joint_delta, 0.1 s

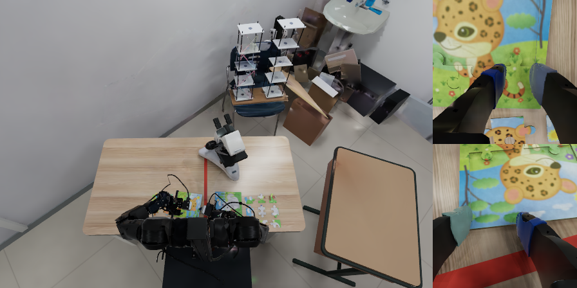R joints 12 24 -67 58 7 15 28, 179 41 15, 25 84 -49, 96 -28 1, 40. L joints -26 -48 64 87 -8 -44 23, 191 129 36, -4 -34 -94, -99 13 -1, 21. Camera -155 -47 1329, 51 -1 -86, 0 -100 1

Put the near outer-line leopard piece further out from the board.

R494510492492494500466501 L466509543479509502476501
